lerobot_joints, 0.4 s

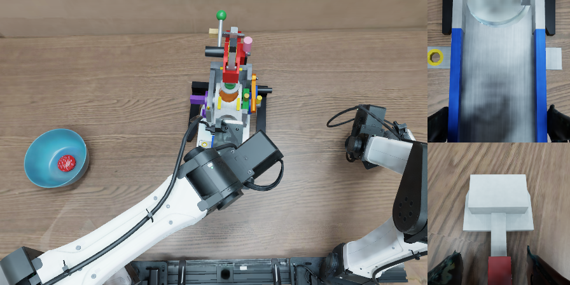R joints -14 107 45 -2 38 51, 315 -447 28, 18 -69 -70, -97 -25 -1, 42. L joints -55 89 77 -60 -19 -46, 238 5 197, 44 -4 -90, -10 -100 0, 67. Camera 65 26 792, 35 0 -94, -3 -100 -1
{"right_j1.pos": -14.1, "right_j2.pos": 106.9, "right_j3.pos": 45.3, "right_j4.pos": -2.3, "right_j5.pos": 38.4, "right_j6.pos": 51.3, "right_grip.pos": 46, "left_j1.pos": -54.8, "left_j2.pos": 88.7, "left_j3.pos": 76.6, "left_j4.pos": -60.1, "left_j5.pos": -18.9, "left_j6.pos": -46.4, "left_grip.pos": 73}

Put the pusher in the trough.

{"right_j1.pos": -14.0, "right_j2.pos": 106.9, "right_j3.pos": 45.0, "right_j4.pos": -2.3, "right_j5.pos": 38.5, "right_j6.pos": 51.4, "right_grip.pos": 40, "left_j1.pos": -54.8, "left_j2.pos": 88.8, "left_j3.pos": 76.6, "left_j4.pos": -60.0, "left_j5.pos": -18.9, "left_j6.pos": -46.4, "left_grip.pos": 29}
